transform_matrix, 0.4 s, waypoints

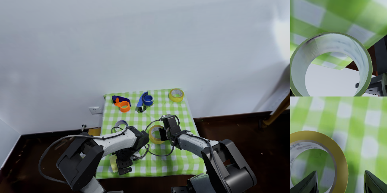R 318 -130 61, 62 9 -78, 15 -99 0, 51. L 154 145 64, -4 51 -86, -93 -34 -15, 97. Camera -121 -11 829, 69 -1 -72, -6 -100 -4
right matrix: 0.766 0.150 0.625 0.318 0.116 -0.989 0.095 -0.130 0.632 0.000 -0.775 0.061; gripper: 0.051
left matrix: 0.368 -0.929 -0.044 0.154 -0.793 -0.338 0.506 0.145 -0.485 -0.151 -0.861 0.064; gripper: 0.097

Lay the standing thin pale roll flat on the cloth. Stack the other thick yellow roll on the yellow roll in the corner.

right matrix: 0.755 0.166 0.634 0.332 0.126 -0.986 0.109 -0.126 0.644 -0.002 -0.765 0.046; gripper: 0.052
left matrix: 0.366 -0.931 -0.001 0.164 -0.810 -0.319 0.491 0.150 -0.457 -0.179 -0.871 0.047; gripper: 0.098
